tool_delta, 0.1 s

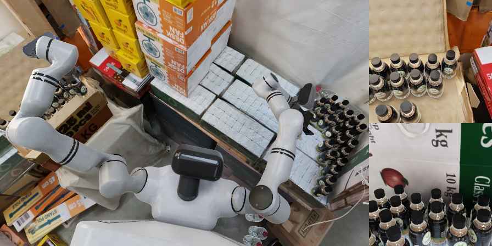R 555 919 371, 76 57 -32, -39 0 -92, 63. L -427 738 492, -32 89 33, 72 -1 70, 25. Camera 1073, 0 92 39, 100 0 0

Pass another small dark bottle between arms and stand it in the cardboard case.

R500502506497500502501 L505497504502501498475
